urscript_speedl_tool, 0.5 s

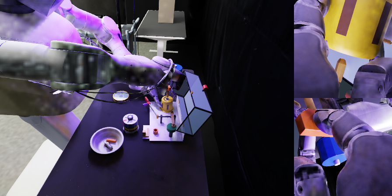R 103 507 717, -5 96 28, -93 5 -35, 8, tips -44 -84 191, -42 -101 195, -27 -77 97, -7 -80 92, 12 -87 82. L 103 607 721, 41 67 -62, 91 -31 26, 61, tips -54 58 191, -54 136 198, -27 81 97, -7 82 90, 12 88 79. Camera 653, 0 63 78, 100 0 0

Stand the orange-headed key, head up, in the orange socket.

speedl(in_tool([0.183, 0.146, -0.050, 0.04, 0.00, 0.14]), a=5) # right
rq_move(255) # right
set_thumb([0.000, 0.000, 0.000]) # right
set_index([0.000, 0.000, 0.000]) # right
set_middle([0.000, 0.000, 0.000]) # right
set_ring([0.000, 0.000, 0.000]) # right
set_little([0.000, 0.000, 0.000]) # right
speedl(in_tool([0.000, 0.000, 0.000, 0.00, 0.00, 0.00]), a=5) # left
rq_move(130) # left
set_thumb([0.000, 0.000, 0.000]) # left
set_index([0.000, 0.000, 0.000]) # left
set_middle([0.000, 0.000, 0.000]) # left
set_ring([0.000, 0.000, 0.000]) # left
set_little([0.000, 0.000, 0.000]) # left
